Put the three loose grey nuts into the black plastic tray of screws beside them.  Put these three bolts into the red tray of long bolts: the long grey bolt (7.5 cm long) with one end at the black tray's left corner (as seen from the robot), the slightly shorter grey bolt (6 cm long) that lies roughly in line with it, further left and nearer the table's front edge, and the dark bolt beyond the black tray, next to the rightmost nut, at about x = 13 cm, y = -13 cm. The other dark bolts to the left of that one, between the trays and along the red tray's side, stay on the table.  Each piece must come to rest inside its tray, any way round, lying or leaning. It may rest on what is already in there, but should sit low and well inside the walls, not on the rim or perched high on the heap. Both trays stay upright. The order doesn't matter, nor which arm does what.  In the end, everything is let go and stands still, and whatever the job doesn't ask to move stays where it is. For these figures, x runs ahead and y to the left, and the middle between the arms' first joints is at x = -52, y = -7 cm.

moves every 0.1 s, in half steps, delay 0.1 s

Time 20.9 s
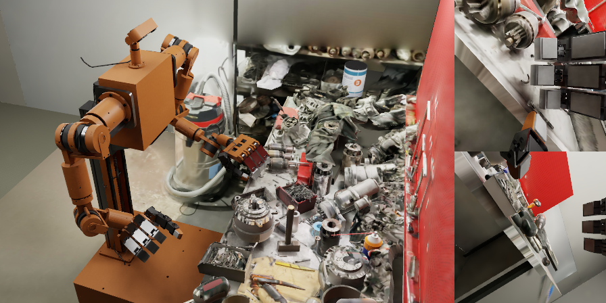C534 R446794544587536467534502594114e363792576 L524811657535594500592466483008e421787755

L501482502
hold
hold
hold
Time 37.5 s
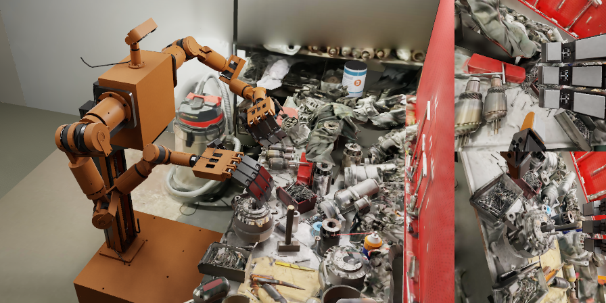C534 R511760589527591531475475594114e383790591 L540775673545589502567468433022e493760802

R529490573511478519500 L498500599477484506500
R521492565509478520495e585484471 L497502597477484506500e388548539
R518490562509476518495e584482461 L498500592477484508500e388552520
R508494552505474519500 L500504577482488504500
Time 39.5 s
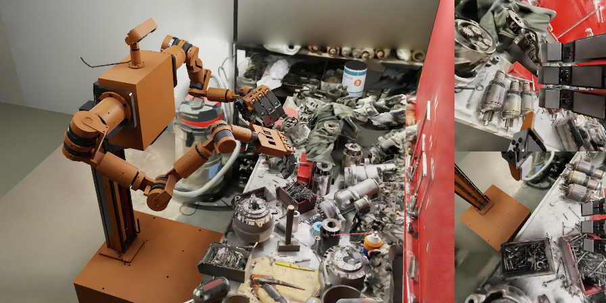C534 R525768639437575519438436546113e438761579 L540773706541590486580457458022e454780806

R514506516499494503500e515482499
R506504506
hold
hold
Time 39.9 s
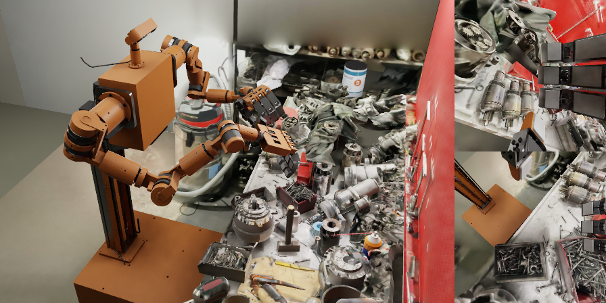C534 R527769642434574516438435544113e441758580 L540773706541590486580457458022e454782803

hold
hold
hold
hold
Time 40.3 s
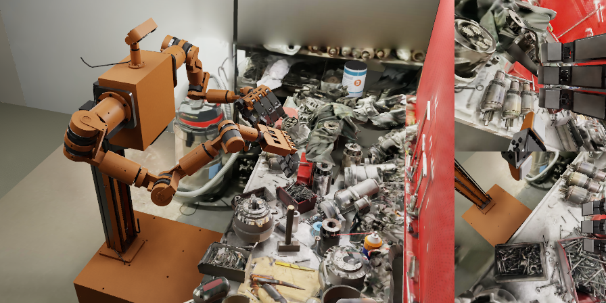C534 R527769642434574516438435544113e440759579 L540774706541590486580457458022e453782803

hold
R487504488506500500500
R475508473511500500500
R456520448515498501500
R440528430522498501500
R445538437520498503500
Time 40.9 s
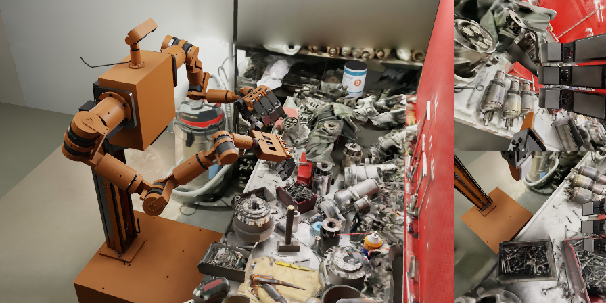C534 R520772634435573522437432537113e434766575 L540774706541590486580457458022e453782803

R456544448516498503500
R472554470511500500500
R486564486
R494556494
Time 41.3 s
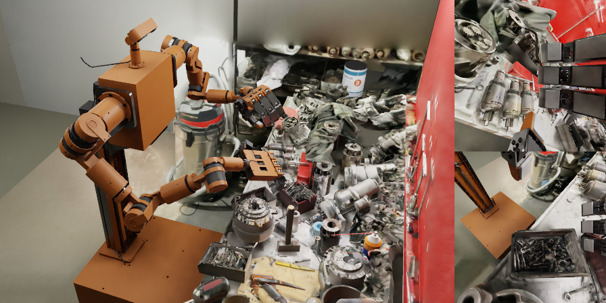C534 R513782625434570528437428530113e422776569 L540774706541590486580457458022e453782803

R497548499
R498538501
R498528501
R500514500
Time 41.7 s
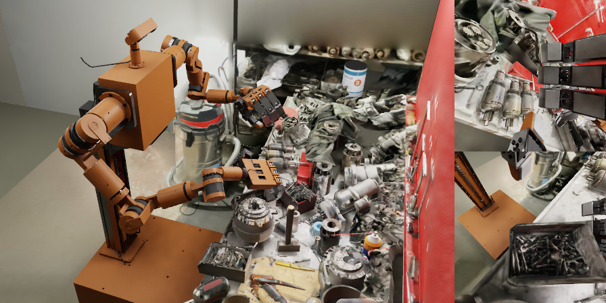C534 R512791625434570528436428529113e417779569 L540774706541590486580457458022e453782803

hold
hold
hold
R492508520504506494500
R485514540510510486500
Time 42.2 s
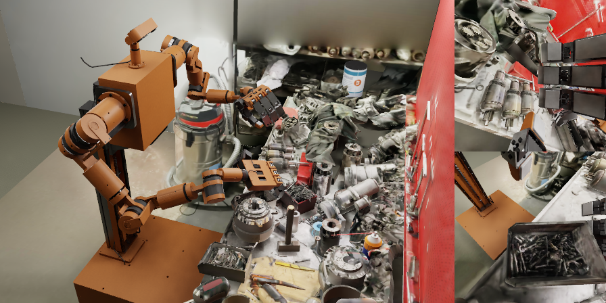C534 R512792626436571530436429529113e415780571 L540774706541590486580457458022e453782803

R488518560510520486500
R494518577508530486500
R496510578502526495500
R498498575498518505500
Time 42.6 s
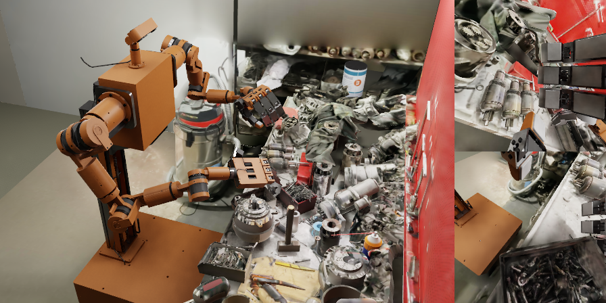C534 R511795638449574544434434536113e402786583 L540774706541590486580457458022e453782803

R502482557494506519500
R502474540494496530500e584466510
R502468529495488532500e603458473
R498474518492482531500
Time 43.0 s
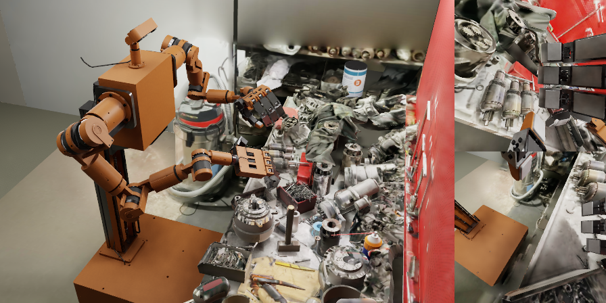C534 R511791650439566543447425539113e409782594 L540774706541590486580457458022e453782803

R485480529495486521500
R472488540498490511500e529484487
R465494545499494504500e508500482
R462500542
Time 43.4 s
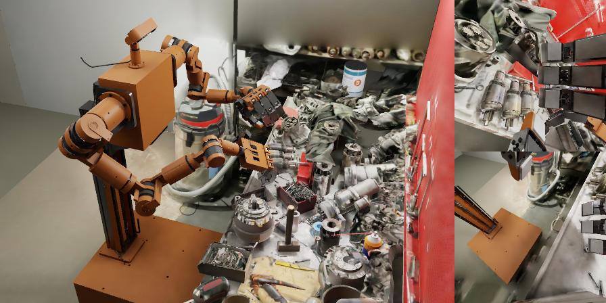C534 R506787658426558535454419537113e421776591 L540774706541590486580457458022e453782803

R468502535
R477502530e500504487
R488486515e518494474
R498472501
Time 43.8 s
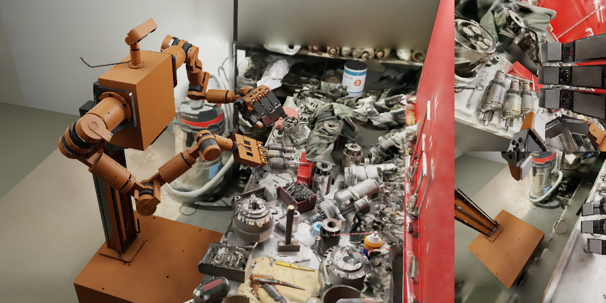C534 R500787665426558534454419537113e421776590 L540774706541590486580457458022e453782803

R512464491497500499500
R522464484497498497500e540474469
R538466471495496491495e549468452
R554470455491494488495
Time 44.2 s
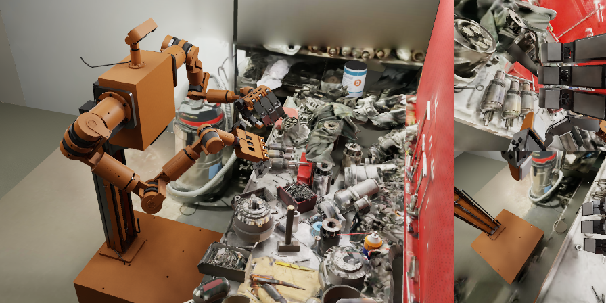C534 R503780662426560532452421538110e427772586 L540774706541590486580457458022e453782803

R558472449490494489496
R559470451490494491495
R559470453490494491496
R559470453491494488495
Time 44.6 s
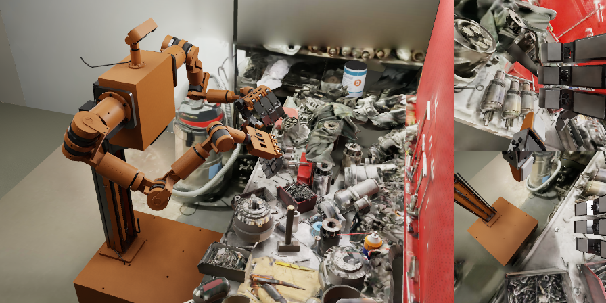C534 R515775651430568523444428542099e436764579 L540774706541590486580457458022e453782803

R552474456494494489500
R547476459495496491500
R529484479496498495519
R511494494499500498519
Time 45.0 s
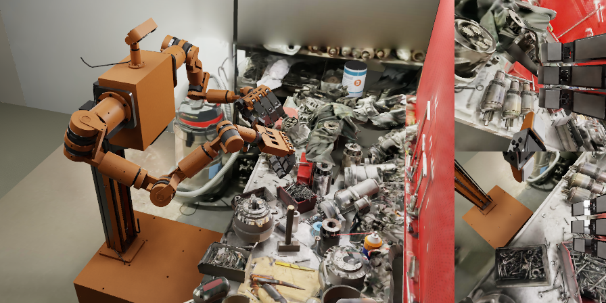C534 R526770642434574516438435544104e441758575 L540774706541590486580457458022e453782803

hold
Re500502511
Re500500511
hold
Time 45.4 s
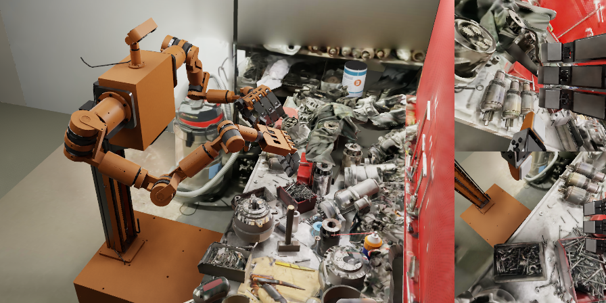C534 R527769642435575516437436544114e441758575 L540774706541590486580457458022e453782803

hold
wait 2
R491504482504500501500
R481510464510500498500
R465520438518500498500
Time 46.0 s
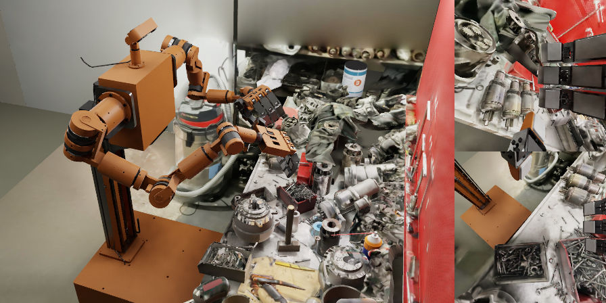C534 R526770640435574518437435542114e439760573 L540774706541590486580457458022e453782803

R455528418523498498500
R457538424521500499500
R464544436519500499500e430552472
R477554461511500500500e446538492
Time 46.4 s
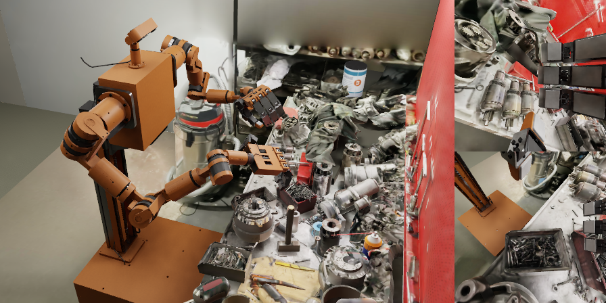C534 R517777624436572528436430531114e427772564 L540774706541590486580457458022e453782803

R488560485506502500500
R495556493
R496550499
R498538501
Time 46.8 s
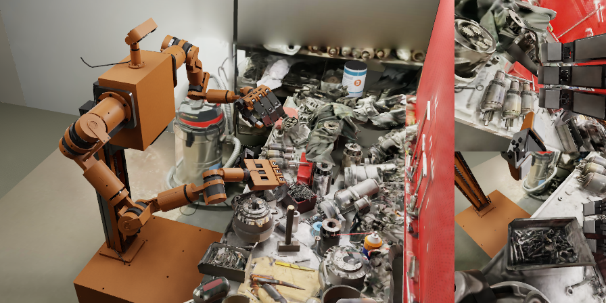C534 R515788621437571531435430529114e418778564 L540774706541590486580457458022e453782803

R500530500
R500514500
hold
hold
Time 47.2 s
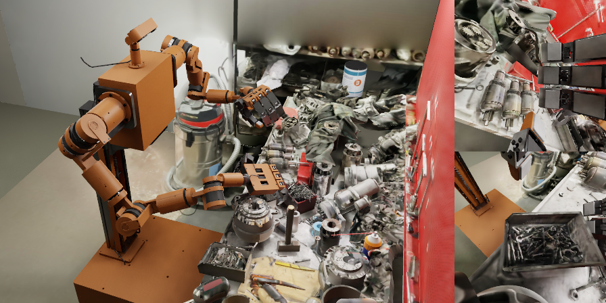C534 R515792621437571532435430528114e415780564 L540774706541590486580457458022e453782803

hold
R490502519500504500500
R480502537500508500500
R477508547501508496500
R477510549503508490500
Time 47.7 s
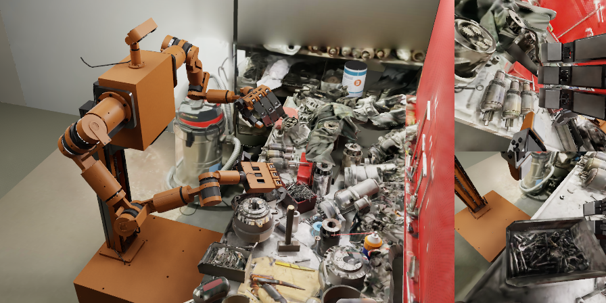C534 R513793625439572534435430531114e411782568 L540774706541590486580457458022e453782803

R487514562505518490500
R496514576507530489500
R502506580505532496500
R508496580503532503500
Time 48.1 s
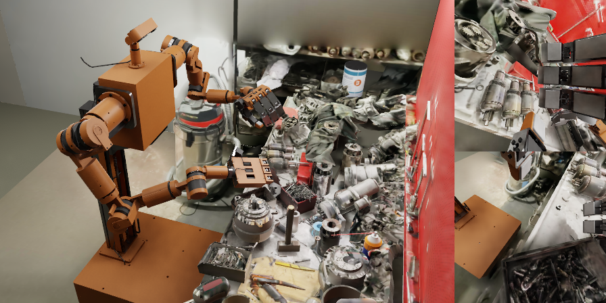C534 R511795640451574547436433539114e401787581 L540774706541590486580457458022e453782803

R506484562502516516500
R501474542501500527500e566474518
R498472524498490529500e595472468
R494480513489480528500
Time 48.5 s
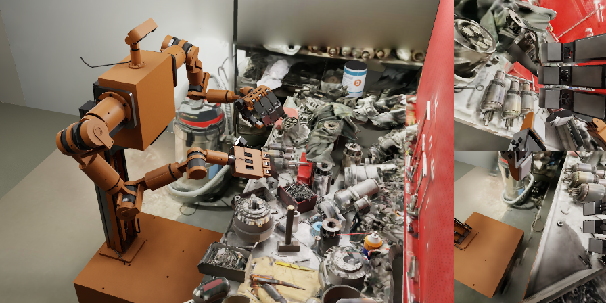C534 R511790652445565552450424542114e404783597 L540774706541590486580457458022e453782803

R481482511491480522500
R467484514494482517500e552478466
R457492516497490510500e520496463
R450498514
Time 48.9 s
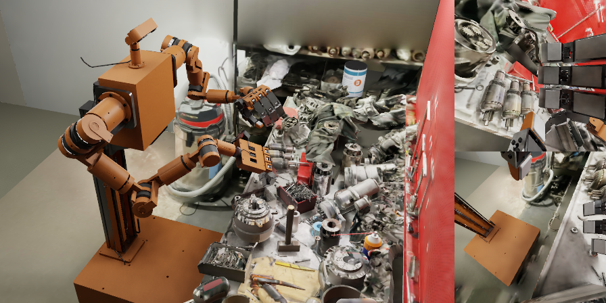C534 R506787655430559540456420540114e418778592 L540774706541590486580457458022e453782803

R456502514
R466502512e491510480
R483484506e515496471
R497466499
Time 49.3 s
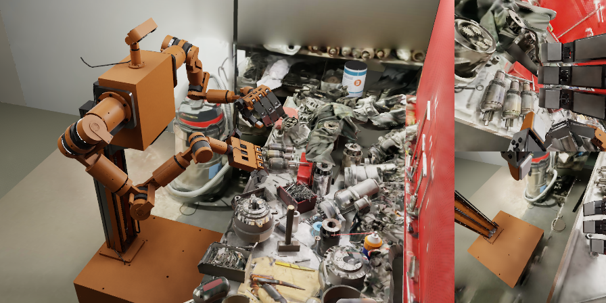C534 R498787658429558540457419540114e416779588 L540774706541590486580457458022e453782803

R522462490497496497500
R540460481494494494500
R559462470490490491490e565456455
R571464461489488487490e567448446
